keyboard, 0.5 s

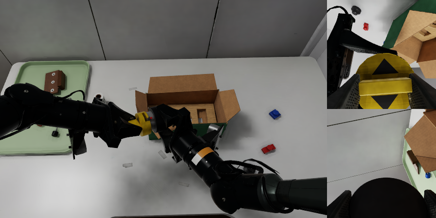R -2 495 282, -58 18 80, -4 97 -25, 62. L -69 479 254, 80 59 13, -42 37 83, 40. Camera 698, 0 85 53, 100 0 0

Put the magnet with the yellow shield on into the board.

R> x12 L> a20 r1 s7 q2 j2 x12
